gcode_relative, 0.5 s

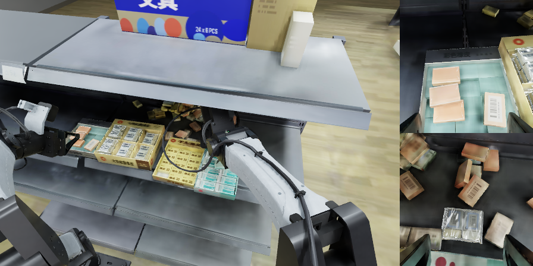R 388 -53 70, 75 8 -65, 12 -99 1, 63. L 260 385 96, 84 -3 -54, -4 -100 0, 69. Camera -76 -99 557, 68 16 -72, 23 -97 0

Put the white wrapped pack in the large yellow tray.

T1 G91 G1 X23.8 Y13.8 Z-24.3 A-0.6 B7.9 C-0.7 S62.5
T2 G91 G1 X0.0 Y0.0 Z0.0 A0.0 B0.0 C0.0 S70.5
